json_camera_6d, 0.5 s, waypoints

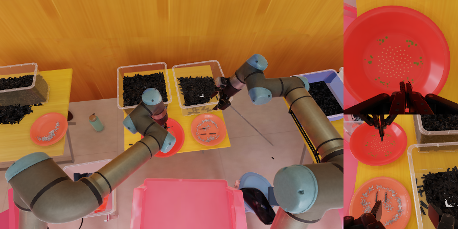R 213 -62 1084, -42 46 78, -7 -88 48, 74. L -34 68 1134, 16 45 88, -16 -87 47, 4. Camera 1129, 0 -47 -88
{"right": {"position": [0.213, -0.062, 1.084], "rotation": [-0.903, -0.150, -0.403, -0.067, -0.877, 0.476], "gripper": 0.074}, "left": {"position": [-0.034, 0.068, 1.134], "rotation": [-0.974, 0.218, 0.063, -0.163, -0.865, 0.475], "gripper": 0.004}}

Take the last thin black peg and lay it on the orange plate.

{"right": {"position": [0.103, 0.015, 1.099], "rotation": [-0.851, -0.196, -0.487, -0.066, -0.880, 0.469], "gripper": 0.027}, "left": {"position": [-0.013, 0.063, 1.133], "rotation": [-0.982, 0.141, 0.125, -0.066, -0.881, 0.469], "gripper": 0.000}}
